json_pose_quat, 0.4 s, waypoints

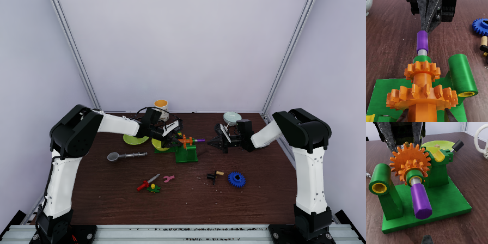R 388 -134 70, 13 96 -25, 99 -15 -6, 0. L 376 13 93, 5 -87 -49, -100 -6 0, 33. Camera -171 6 665, 77 -1 -63, 0 -100 1
{"right": {"position": [0.388, -0.134, 0.070], "rotation": [0.419, -0.612, -0.498, -0.449], "gripper": 0.000}, "left": {"position": [0.376, 0.013, 0.093], "rotation": [0.345, 0.630, -0.592, 0.366], "gripper": 0.033}}

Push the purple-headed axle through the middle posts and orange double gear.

{"right": {"position": [0.389, -0.129, 0.090], "rotation": [0.417, -0.586, -0.513, -0.470]}, "left": {"rotation": [0.346, 0.629, -0.592, 0.366]}}
